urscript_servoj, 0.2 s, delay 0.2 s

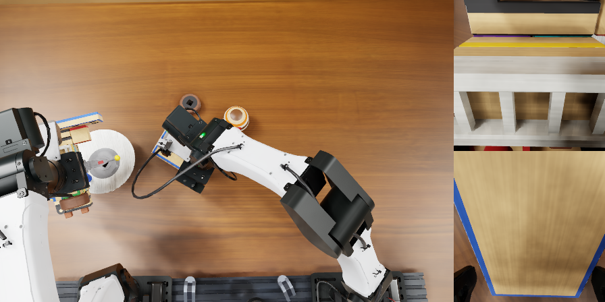R joints 49 123 87 -42 -2 -13, 283 94 23, 9 18 -98, 88 -47 -1, 85. L joints 21 68 63 -69 -5 4, 217 343 187, 24 17 -96, 29 -95 -9, 63. Camera 33 30 903, 31 0 -95, -2 -100 0
servoj([0.8485, 2.1537, 1.5229, -0.7385, -0.0411, -0.2324]) # right
rq_move(28) # right
servoj([0.3597, 1.1784, 1.1006, -1.2005, -0.0922, 0.0621]) # left
rq_move(87) # left

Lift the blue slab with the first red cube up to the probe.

servoj([0.8485, 2.1538, 1.5205, -0.7368, -0.0407, -0.2324]) # right
rq_move(116) # right
rq_move(115) # left
